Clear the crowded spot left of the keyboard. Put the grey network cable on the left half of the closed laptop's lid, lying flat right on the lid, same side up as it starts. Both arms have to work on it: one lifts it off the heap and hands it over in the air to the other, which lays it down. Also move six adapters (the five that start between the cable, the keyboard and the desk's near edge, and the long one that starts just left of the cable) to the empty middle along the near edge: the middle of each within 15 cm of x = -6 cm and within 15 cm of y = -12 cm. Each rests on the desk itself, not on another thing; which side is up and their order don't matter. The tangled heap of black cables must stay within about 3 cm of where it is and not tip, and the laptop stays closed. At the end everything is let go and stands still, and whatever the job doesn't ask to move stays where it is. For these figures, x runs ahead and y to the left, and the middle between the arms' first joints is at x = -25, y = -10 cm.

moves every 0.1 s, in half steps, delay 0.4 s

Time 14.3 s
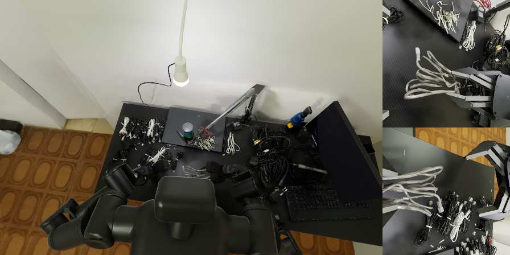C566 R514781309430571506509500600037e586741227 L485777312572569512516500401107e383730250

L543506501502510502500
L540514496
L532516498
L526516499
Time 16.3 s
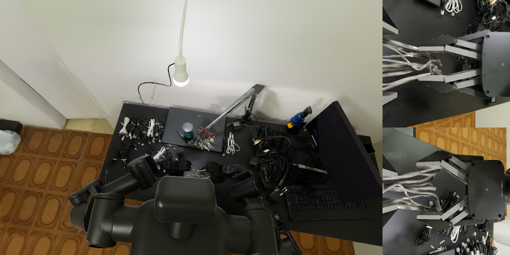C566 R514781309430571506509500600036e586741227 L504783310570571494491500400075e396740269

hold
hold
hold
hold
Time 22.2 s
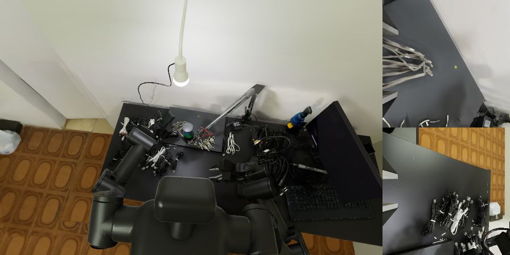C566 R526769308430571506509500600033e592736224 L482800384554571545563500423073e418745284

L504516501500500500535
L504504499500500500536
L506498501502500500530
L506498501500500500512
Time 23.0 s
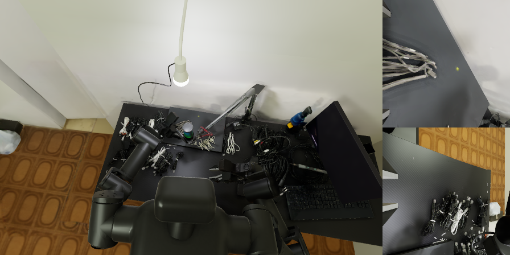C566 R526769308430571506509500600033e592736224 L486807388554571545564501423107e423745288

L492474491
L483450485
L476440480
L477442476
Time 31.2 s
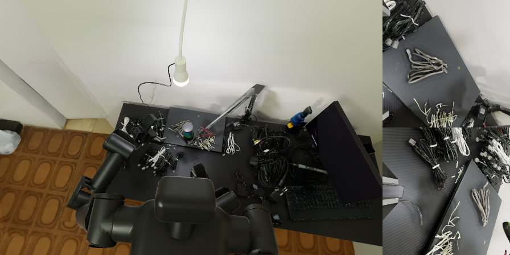C566 R506799319470570565591500542019e563744212 L462779369554571545564500423107e397740272

R498522502
R500522500
R498522500e517502513
R498516500500498500517e517502513
R500506502502498498517
R498500500500500500514
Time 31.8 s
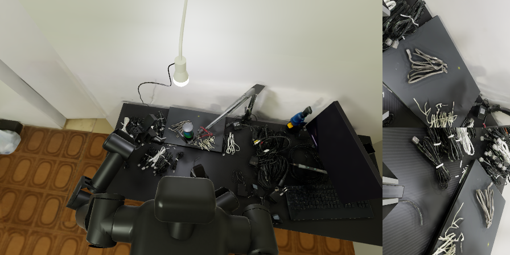C566 R506803319471571564591499542019e563745213 L462779369554571545564500423107e397740272

hold
hold
hold
hold
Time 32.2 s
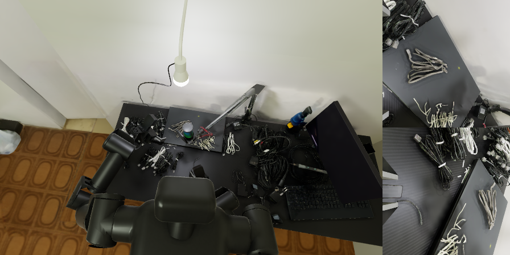C566 R506805319470571564590499543034e565745214 L462779369554571545564500423107e397740272

R505474493
R509446486
R527416484502484500540
R548402484502468500540
R540434498504480499536
R516474507504496499518
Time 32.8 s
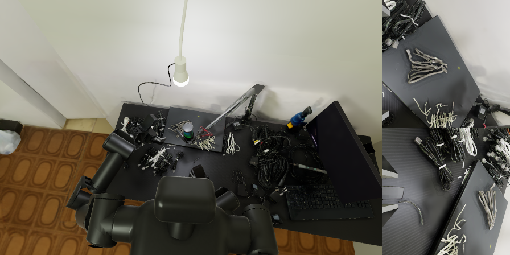C566 R506802317470571564590499543035e566744214 L462779369554571545564500423107e397740272

R498498498500500500507
hold
hold
hold
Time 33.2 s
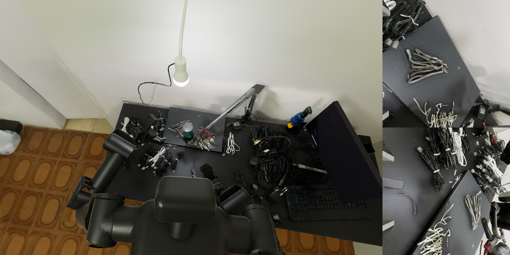C566 R513788315462571560584499555078e577741214 L462779369554571545564500423107e397740272

R500502500e504498499
R505508503500496502500e508496500
R514518507501492504500e514494499
R527528511501492504500e520490498
R535534511503490504500e526486499
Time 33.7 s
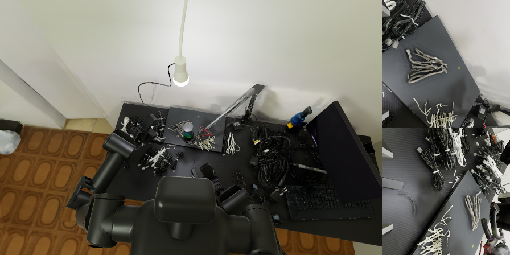C566 R513788315462571560584499554083e577740214 L462779369554571545564500423107e397740272

R543538512503486504500e531484500
R555540507503484504500e533482499
R566538505505480503500e537478501
R575538497504476501500e539476502
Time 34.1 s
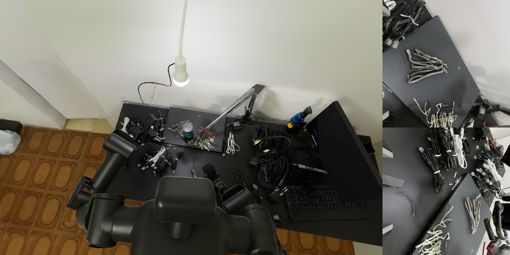C566 R515792317454568558580502561083e581739214 L462779369554571545564500423107e397740272

R584536491504474497500e539476502
R590530482502472498500e537474503
R597524474501470496500e538472505
R603520467503470493500e538470505
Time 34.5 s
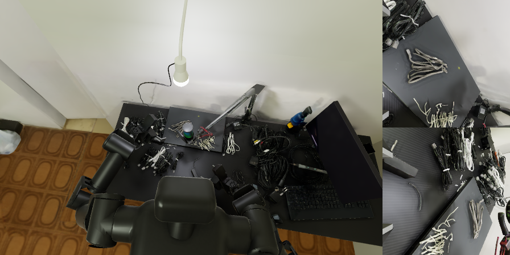C566 R524798318444564553570502571083e587735214 L462779369554571545564500423107e397740272

R602514461501468494500e536470505
R601510455498468492500e532472508
R599504455498470490500e530474508
R593502455498472490500e526476507
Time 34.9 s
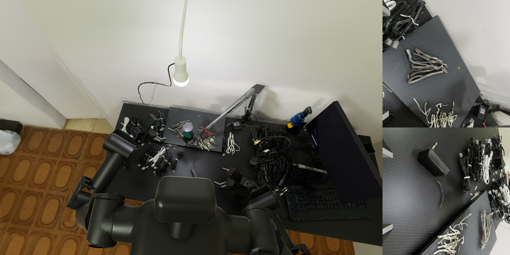C566 R543803312433563539550500587083e595729215 L462779369554571545564500423107e397740272

R581498459498476490500e522478506
R568498466496482493500e517482505
R552496473497486495500e513486503
R532498485499492496500e509492502
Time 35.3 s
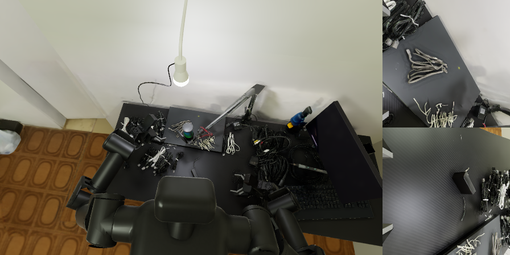C566 R559804303429567523530499595083e601725216 L462779369554571545564500423107e397740272

R516498497e504496501
R506500499
hold
hold
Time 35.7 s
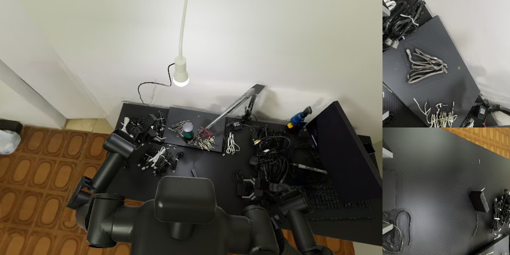C566 R571803296430570512517500599083e604722217 L462779369554571545564500423107e397740272

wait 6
R496510501
R490522502
R484526503
R485526505500498500500
R487520505
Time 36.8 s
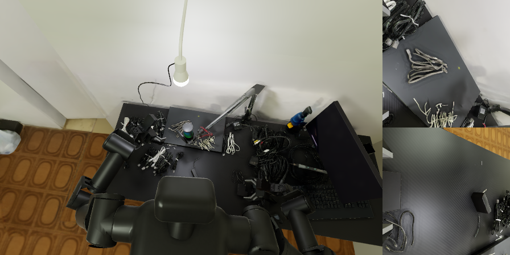C566 R572804296430571512516499599083e604722217 L462779369554571545564500423107e397740272

R487520505
R487524505
R485526505
R489514504500500502460
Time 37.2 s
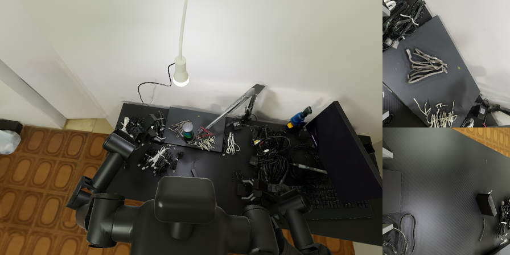C566 R570809296431571511515500599083e602725219 L462779369554571545564500423107e397740272

R495504503500500502460
R496500503500500500460
R496500501500500500460
R496500499500500500460
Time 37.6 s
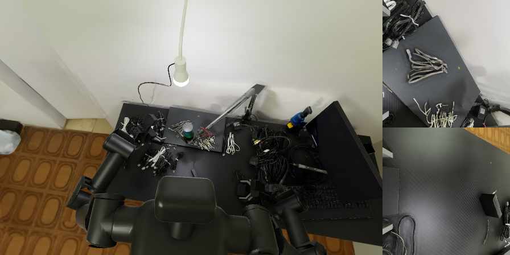C566 R568813296430571511515500599072e601727221 L462779369554571545564500423107e397740272

R496500499500500500460
R498480500
R498462500
R502442502
